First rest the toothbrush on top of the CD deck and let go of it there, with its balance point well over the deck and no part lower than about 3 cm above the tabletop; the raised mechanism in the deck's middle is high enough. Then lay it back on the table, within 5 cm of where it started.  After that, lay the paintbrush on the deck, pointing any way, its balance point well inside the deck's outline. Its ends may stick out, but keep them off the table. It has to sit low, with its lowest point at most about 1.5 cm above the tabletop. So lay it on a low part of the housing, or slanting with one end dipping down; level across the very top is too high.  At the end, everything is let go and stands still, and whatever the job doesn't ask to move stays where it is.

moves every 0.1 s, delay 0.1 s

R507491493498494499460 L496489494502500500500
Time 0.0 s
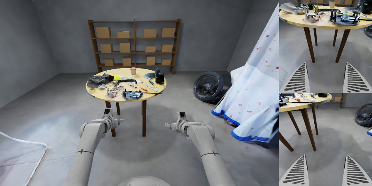C530 R564662407501566575600503496118e553599264 L451654412505562578600495498118e438599264 E500530

R513484486496489499460 L492480489504500500500
R519480484495487498460 L489475483505500501500
R520481484495487498460 L489474480505500501500
R520481487496489497460 L490475481505500500500
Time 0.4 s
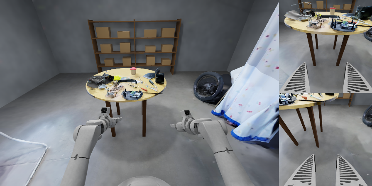C530 R568657401491570571599502511055e565600264 L448645409504557582600496498118e437600258 E500530

R523477485495487497474 L487470478506500500500
R523473481493484497490 L485463474508500500500
R529467475491484496500 L484459472508500501500
R530464471489485495500 L485458473508500501500
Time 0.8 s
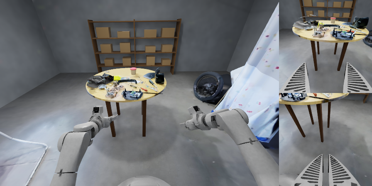C530 R575649393479576561595502530016e586595267 L442631400503548587600496498118e434601246 E500530

R530462467488489493500 L485457473509500501500
R530461464487493492500 L484457473509500501500
R533461461486499489500e579404517 L485457473509500501500
R535456454483502488500e570389520 L485457473509500501500
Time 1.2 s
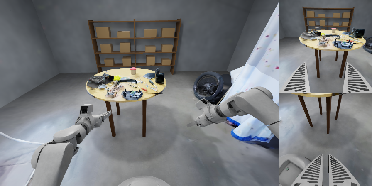C530 R581638381474585545590504544016e610578272 L434614390502537593600498498118e432599232 E500530

R539451447480505487500e560380522 L487460475508501500500
R542455457484507489500e546399515 L494478485504501500500
R550447455484510488500e538397511 L495479487504500500500
R546453470490510491500e526421504 L497485492503500500500
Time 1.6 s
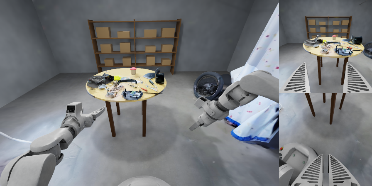C530 R581633369481594529588503547016e623556279 L429601383502529596600499498118e432597222 E500530

R538453478493509493500e518434501 L496486492503500500500
R529455488495508495500e511445501 L497485491503501500500
R516464501499505497500e505465502 L497489494
R508472510503502499500e502480501 L500496498
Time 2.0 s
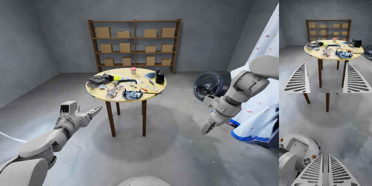C530 R591624357491598517592502540016e629537280 L427595379502525597600499498118e432595218 E500530

R503483510503500500500 L502499500
R500495503
R500498501
hold
